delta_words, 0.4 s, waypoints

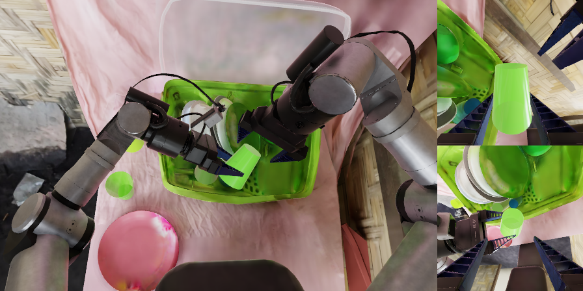R 148 619 245, -25 97 0, 88 23 -42, 89. L 118 705 231, 92 32 -21, 6 -67 -74, 66. Camera 945, 9 92 37, 100 -10 0

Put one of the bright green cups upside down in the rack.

R left 9 down 58 near 1 cw 2 tipleft 2 close 1 L right 1 up 1 tipaway 0 close 16
